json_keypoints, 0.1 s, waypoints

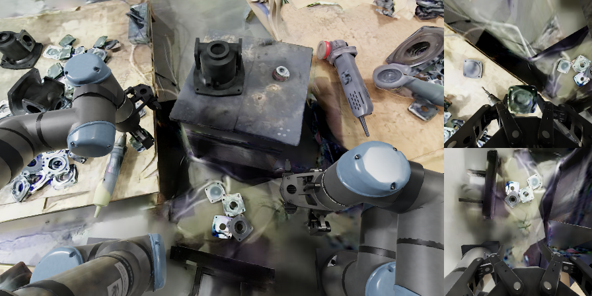R 179 -200 260, -1 0 -100, 100 0 -1, 88. L 373 280 223, 0 -1 -100, -67 -74 1, 68. Camera 72 -1 871, 40 4 -92, 4 -100 -2
{"right": {"points": [179.8, -200.3, 380.1, 125.4, -200.3, 260.3, 233.0, -200.3, 259.8]}, "left": {"points": [373.3, 280.3, 343.2, 343.4, 246.9, 223.4, 402.6, 312.5, 222.9]}}

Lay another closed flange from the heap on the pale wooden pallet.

{"right": {"points": [179.3, -200.0, 379.2, 125.0, -200.5, 259.5, 232.6, -199.9, 259.0]}, "left": {"points": [480.7, 319.2, 340.2, 460.9, 293.4, 220.4, 500.2, 343.6, 220.1]}}
